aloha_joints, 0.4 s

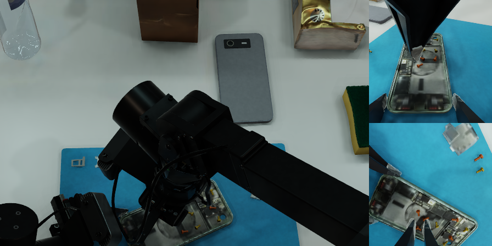R joints 43 124 97 -60 -2 -13, 308 -1 44, 2 9 -100, 83 -55 -3, 10. L joints -27 108 21 58 35 20, 275 52 12, 38 -83 -41, -91 -41 0, 73. Camera 3 0 860, 47 -2 -88, -1 -100 2
[-0.469, 1.883, 0.369, 1.014, 0.604, 0.350, 0.86, 0.746, 2.169, 1.693, -1.047, -0.031, -0.226, 0.12]

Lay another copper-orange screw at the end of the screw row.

[-0.469, 1.883, 0.369, 1.014, 0.604, 0.350, 0.71, 0.758, 2.158, 1.674, -1.036, -0.041, -0.257, 0.12]
